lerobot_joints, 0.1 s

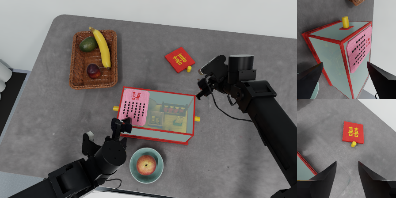R joints 12 112 91 -28 -13 -30, 506 -163 151, 56 35 -75, 67 -72 17, 40. L joints -50 70 43 -14 -26 -112, 278 89 156, 75 -22 -62, 60 -17 78, 83. Camera 144 5 765, 38 4 -92, 11 -99 0
{"right_j1.pos": 11.7, "right_j2.pos": 111.6, "right_j3.pos": 91.2, "right_j4.pos": -28.3, "right_j5.pos": -13.2, "right_j6.pos": -30.4, "right_grip.pos": 46, "left_j1.pos": -50.3, "left_j2.pos": 70.2, "left_j3.pos": 42.5, "left_j4.pos": -14.3, "left_j5.pos": -26.2, "left_j6.pos": -111.7, "left_grip.pos": 95}

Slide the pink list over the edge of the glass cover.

{"right_j1.pos": 13.8, "right_j2.pos": 118.7, "right_j3.pos": 99.9, "right_j4.pos": -32.2, "right_j5.pos": -6.5, "right_j6.pos": -18.7, "right_grip.pos": 46, "left_j1.pos": -50.3, "left_j2.pos": 70.2, "left_j3.pos": 42.5, "left_j4.pos": -14.4, "left_j5.pos": -26.3, "left_j6.pos": -111.9, "left_grip.pos": 96}
